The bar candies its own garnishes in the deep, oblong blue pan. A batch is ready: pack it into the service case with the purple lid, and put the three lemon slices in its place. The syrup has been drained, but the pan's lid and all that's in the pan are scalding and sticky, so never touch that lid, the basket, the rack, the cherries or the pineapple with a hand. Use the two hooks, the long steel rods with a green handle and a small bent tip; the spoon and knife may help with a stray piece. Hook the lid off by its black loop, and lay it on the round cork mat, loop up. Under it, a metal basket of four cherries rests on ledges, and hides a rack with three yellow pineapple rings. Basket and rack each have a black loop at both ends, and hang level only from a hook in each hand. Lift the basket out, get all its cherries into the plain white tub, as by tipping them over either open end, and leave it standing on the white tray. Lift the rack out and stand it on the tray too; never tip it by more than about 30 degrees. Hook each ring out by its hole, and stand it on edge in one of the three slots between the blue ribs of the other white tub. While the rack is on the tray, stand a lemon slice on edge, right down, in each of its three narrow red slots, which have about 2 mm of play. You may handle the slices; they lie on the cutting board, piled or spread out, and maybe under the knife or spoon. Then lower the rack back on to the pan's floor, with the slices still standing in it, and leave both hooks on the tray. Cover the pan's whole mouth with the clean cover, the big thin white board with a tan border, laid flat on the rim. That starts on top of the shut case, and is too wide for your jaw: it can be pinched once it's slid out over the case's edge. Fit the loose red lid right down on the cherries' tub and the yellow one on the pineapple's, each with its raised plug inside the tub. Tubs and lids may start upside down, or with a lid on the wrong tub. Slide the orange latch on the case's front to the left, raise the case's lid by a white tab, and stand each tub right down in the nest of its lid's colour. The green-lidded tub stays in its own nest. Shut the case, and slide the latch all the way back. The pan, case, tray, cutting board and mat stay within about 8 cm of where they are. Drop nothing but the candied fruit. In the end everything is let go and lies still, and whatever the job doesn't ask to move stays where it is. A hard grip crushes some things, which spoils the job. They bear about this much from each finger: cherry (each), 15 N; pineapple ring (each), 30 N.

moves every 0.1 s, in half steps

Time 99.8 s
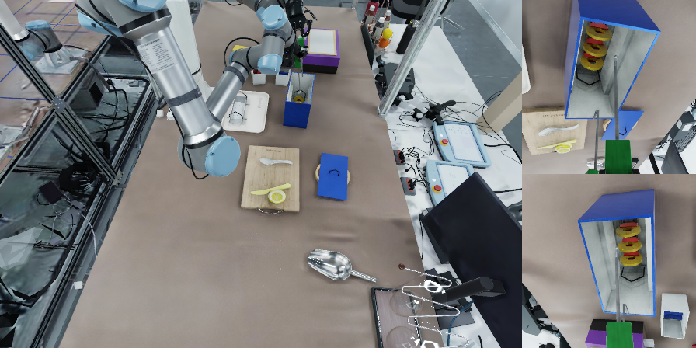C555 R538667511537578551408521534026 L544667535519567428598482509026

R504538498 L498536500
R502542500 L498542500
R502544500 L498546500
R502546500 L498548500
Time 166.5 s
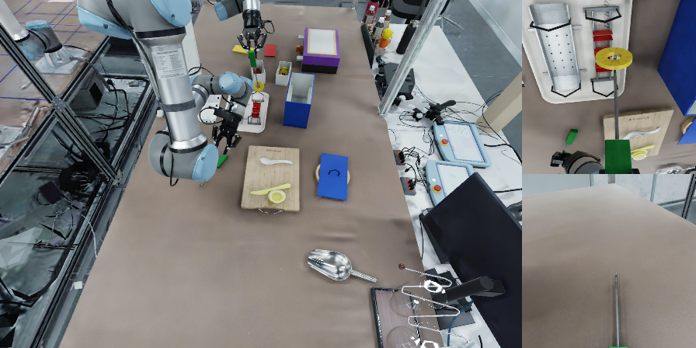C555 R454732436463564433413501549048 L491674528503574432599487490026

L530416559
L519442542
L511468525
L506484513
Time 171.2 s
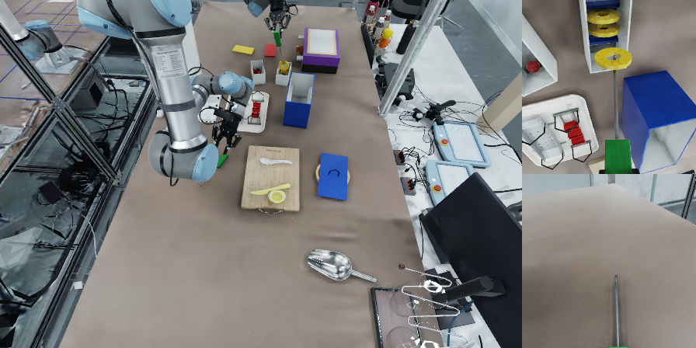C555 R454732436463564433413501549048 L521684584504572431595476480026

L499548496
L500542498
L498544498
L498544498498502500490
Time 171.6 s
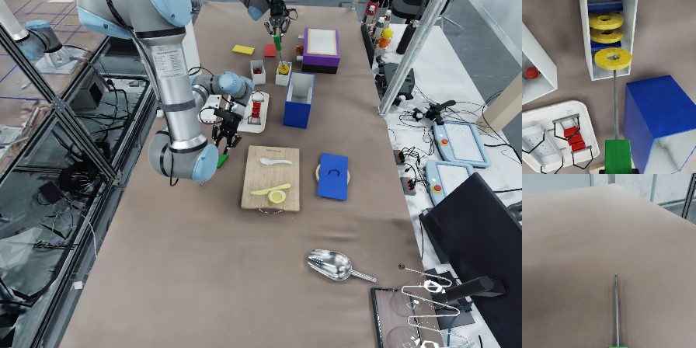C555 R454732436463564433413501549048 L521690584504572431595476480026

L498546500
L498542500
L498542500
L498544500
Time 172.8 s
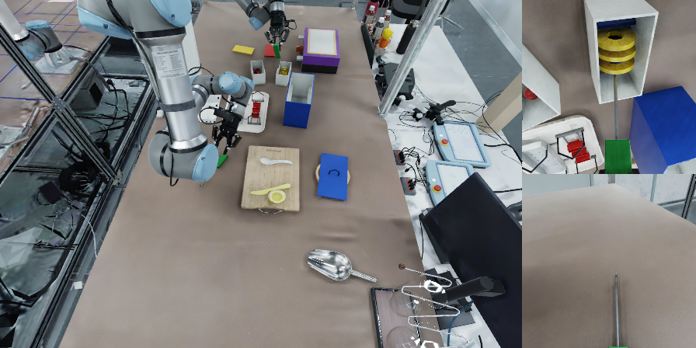C555 R454732436463564433413501549048 L521702587501568426595476480026

L501508506469508506490
L500506502465510508490
L498504496472508505490
L497502494480506504490
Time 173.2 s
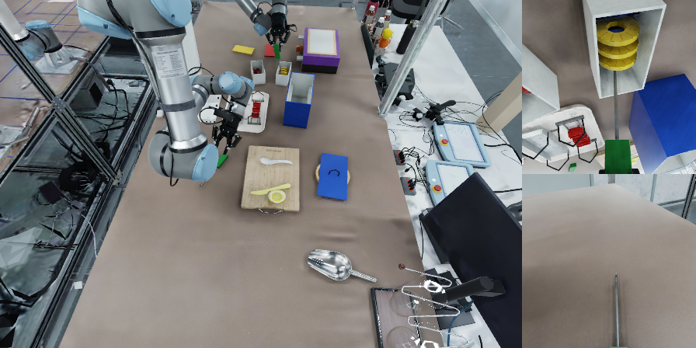C555 R454732436463564433413501549048 L522703588497557418595475479026

L497492494488504503490
L497484494494502503490
L497456494500500500490
L499430492
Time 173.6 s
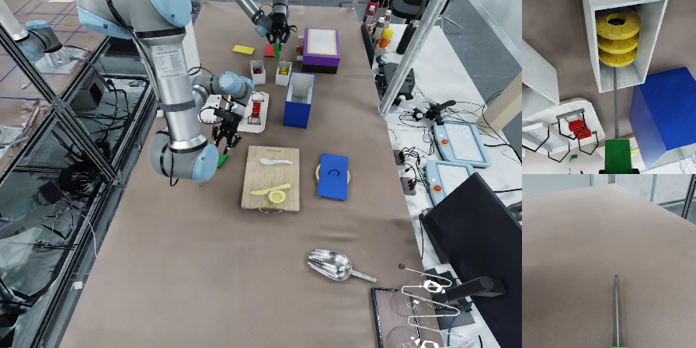C555 R454732436463564433413501549048 L521702587496555416595476479026

L497398488508498499490
L497376488510498499490
L497398490508498499490
L497426492506498499490
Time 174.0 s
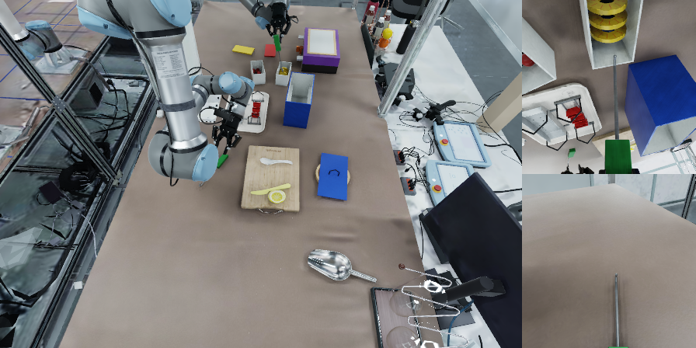C555 R454732436463564433413501549048 L521689586497557418595476479026

L498456496
L498478496
L498488498
L498494498
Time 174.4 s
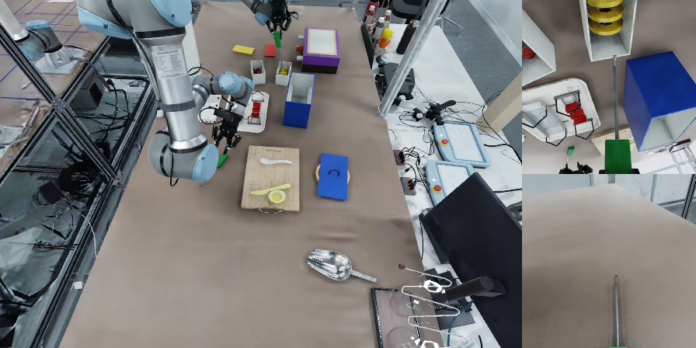C555 R454732436463564433413501549048 L521686586497558419595476479026

L498496498
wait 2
R518470486502486500500
R537440471504474499500
R537442471504476499500
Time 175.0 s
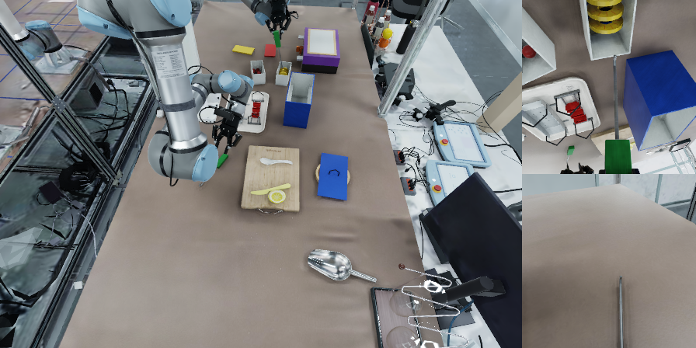C555 R455730436465564432412501547048 L521685585497558419595476479026

R529452476502480500500
R518472486502488500500
R509484491500494500500
R505492495
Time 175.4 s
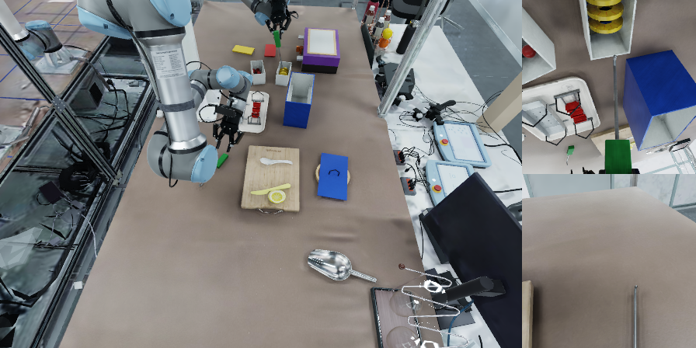C555 R458725433470565430408500539048 L521685585497558419595476480026

R504496498
R502498498
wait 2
R509504491500496500500
R529518472502482500500
R559536444504464498500
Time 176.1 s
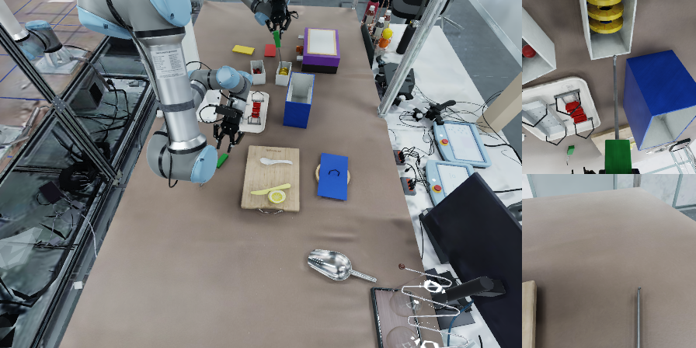C555 R460725432472565429407500537048 L521685585497558419595476479026

R596554413504442498500
R631568387502420498500
R659570369498404496500
R676564359492392497500
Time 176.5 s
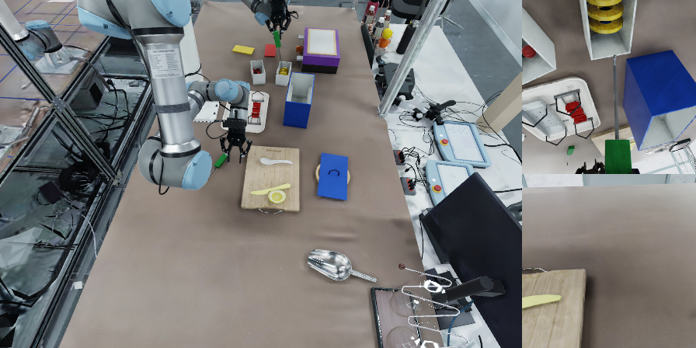C555 R474733420495566425400501508048 L521685585497558419595476479026

R684548358483386496500
R681526366477386493500
R666506378473392491500
R644488397470404490500
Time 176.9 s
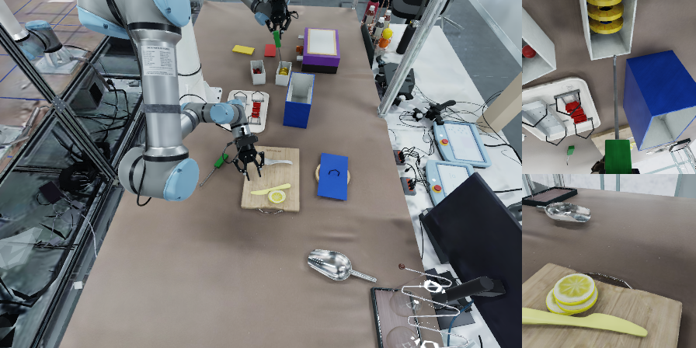C555 R496737403532560427408502461048 L521685585497558419595476479026

R616476417470422490500
R583476439477442491500
R552480461483464494500
R529488478490478497500
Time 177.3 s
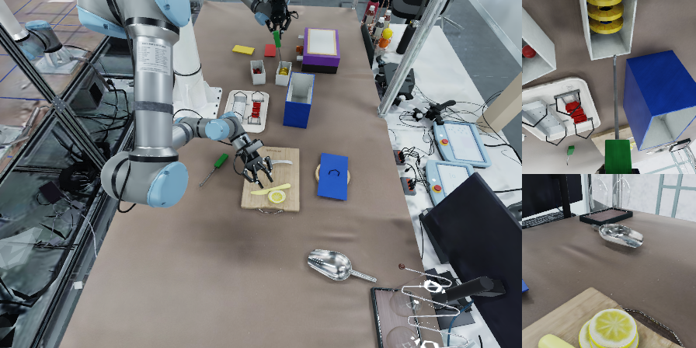C555 R508735396553552433422501438048 L521685585497558419595476479026

R515494488494490499500
R505498493496494499500
R501500496
hold
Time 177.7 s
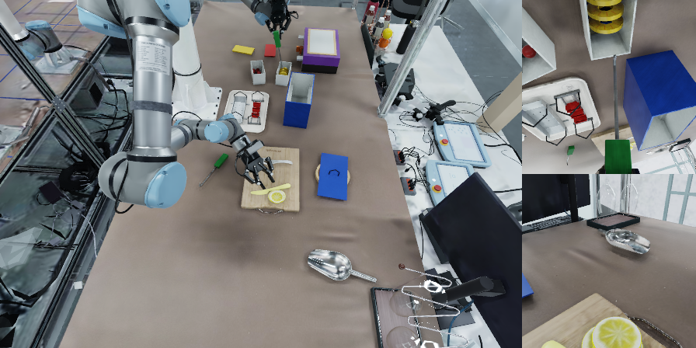C555 R509734395556550434424500435048 L521685585497558419595476479026

hold
hold
hold
hold
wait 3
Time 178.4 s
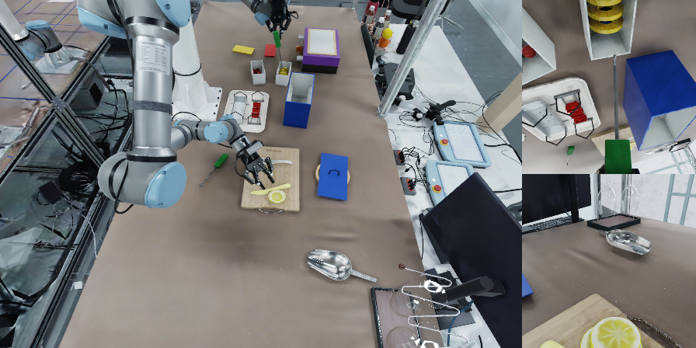C555 R509734394556549434424500435048 L521685585497558419595476479026

R509504493502502502520
R516508486502502502521
R522512479500502500520
R523512477500500500521
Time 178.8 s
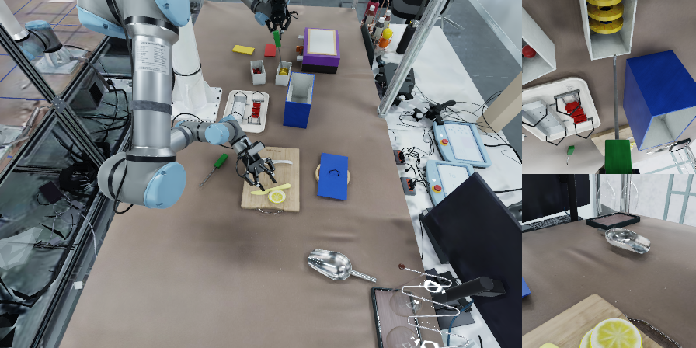C555 R510735393556550434424500435064 L521685585497558419595476479026

R523512477500500500509
R524512481
R522512481
R520510481
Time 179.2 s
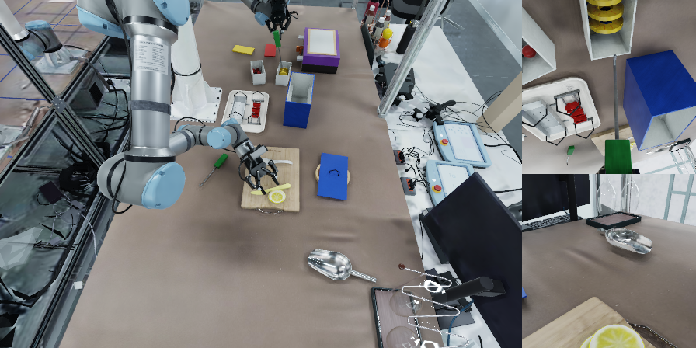C555 R513737390556550434424500435069 L521685585497558419595476479026

R518510484
R518508486
R515506490
R513506492
